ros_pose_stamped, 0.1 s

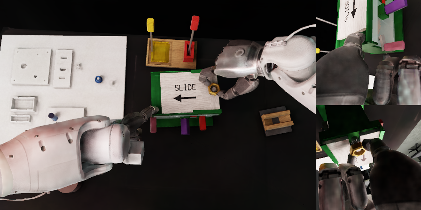R 483 -90 171, -21 21 -96, -70 -71 -1, 26, tips -43 -80 197, -39 -112 196, -20 -78 101, 0 -78 92, 18 -85 81. L 419 69 121, 32 -83 -46, -17 42 -89, 58, tips -56 66 198, -53 134 198, -20 76 99, 0 77 93, 18 84 83. Camera 248 51 965, 24 0 -97, 0 -100 0
right_pose: {position: {x: 0.4829, y: -0.0903, z: 0.1705}, orientation: {x: -0.916, y: 0.373, z: 0.136, w: 0.058}}
right_gripper: {position: 0.0265}
right_thumb: {thumb_x: -0.0430, thumb_y: -0.0801, thumb_z: 0.1972}
right_index: {index_x: -0.0394, index_y: -0.1117, index_z: 0.1965}
right_middle: {middle_x: -0.0199, middle_y: -0.0775, middle_z: 0.1005}
right_ring: {ring_x: -0.0002, ring_y: -0.0779, ring_z: 0.0923}
right_little: {little_x: 0.0182, little_y: -0.0849, little_z: 0.0809}
left_pose: {position: {x: 0.4188, y: 0.0687, z: 0.1215}, orientation: {x: -0.160, y: 0.838, z: -0.513, w: 0.093}}
left_gripper: {position: 0.0578}
left_thumb: {thumb_x: -0.0557, thumb_y: 0.0659, thumb_z: 0.1976}
left_index: {index_x: -0.0528, index_y: 0.1339, index_z: 0.1985}
left_middle: {middle_x: -0.0202, middle_y: 0.0759, middle_z: 0.0988}
left_ring: {ring_x: -0.0004, ring_y: 0.0769, ring_z: 0.0931}
left_little: {little_x: 0.0184, little_y: 0.0835, little_z: 0.0827}

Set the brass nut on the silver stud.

right_pose: {position: {x: 0.4830, y: -0.0901, z: 0.1704}, orientation: {x: -0.916, y: 0.372, z: 0.138, w: 0.063}}
right_gripper: {position: 0.0359}
right_thumb: {thumb_x: -0.0449, thumb_y: -0.0765, thumb_z: 0.1985}
right_index: {index_x: -0.0404, index_y: -0.1145, index_z: 0.1974}
right_middle: {middle_x: -0.0198, middle_y: -0.0775, middle_z: 0.1006}
left_pose: {position: {x: 0.4186, y: 0.0686, z: 0.1213}, orientation: {x: -0.160, y: 0.838, z: -0.513, w: 0.093}}
left_gripper: {position: 0.0599}
left_thumb: {thumb_x: -0.0555, thumb_y: 0.0665, thumb_z: 0.1975}
left_index: {index_x: -0.0525, index_y: 0.1330, index_z: 0.1984}
